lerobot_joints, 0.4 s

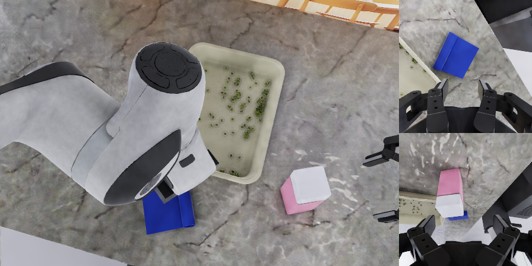R joints 7 4 -22 -131 32 105 -6, 424 -214 199, -26 57 -78, -94 -35 5, 85. L joints -12 -19 -5 -157 4 131 61, 337 140 177, -10 11 -99, -81 56 15, 46. Camera 173 3 871, 35 12 -93, 33 -95 0
{"right_j1.pos": 7.3, "right_j2.pos": 4.3, "right_j3.pos": -21.8, "right_j4.pos": -131.0, "right_j5.pos": 32.1, "right_j6.pos": 105.1, "right_j7.pos": -6.1, "right_grip.pos": 100, "left_j1.pos": -11.6, "left_j2.pos": -19.2, "left_j3.pos": -4.9, "left_j4.pos": -157.2, "left_j5.pos": 4.0, "left_j6.pos": 130.7, "left_j7.pos": 61.1, "left_grip.pos": 54}

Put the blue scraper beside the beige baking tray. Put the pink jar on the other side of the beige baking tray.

{"right_j1.pos": 2.6, "right_j2.pos": 22.6, "right_j3.pos": -20.5, "right_j4.pos": -116.1, "right_j5.pos": 39.8, "right_j6.pos": 91.9, "right_j7.pos": -18.5, "right_grip.pos": 100, "left_j1.pos": -13.6, "left_j2.pos": -9.2, "left_j3.pos": -6.9, "left_j4.pos": -154.8, "left_j5.pos": 7.0, "left_j6.pos": 136.1, "left_j7.pos": 65.1, "left_grip.pos": 54}
